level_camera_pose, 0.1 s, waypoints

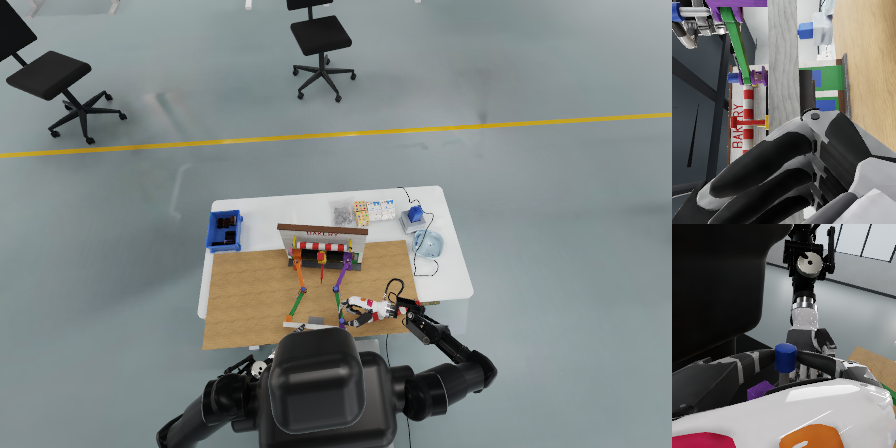R 19 1071 215, -77 12 -63, -64 -15 75, 14, tips -24 126 187, -26 164 194, -32 130 140, -50 131 137, -69 135 136. L -119 1181 222, 55 -11 83, -1 99 13, 22, tips 25 126 189, 26 170 194, 33 132 138, 50 134 137, 68 137 134. Camera 1314, 0 87 49, 100 0 0
R505768304423512437436485575014t500500500i500500500m500500500r500500500l500500500 L470795305555489583499599513022t500500500i500500500m500500500r500500500l500500500

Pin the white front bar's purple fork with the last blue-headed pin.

R505768304423512437436485575000 L471795306555489583499599514000
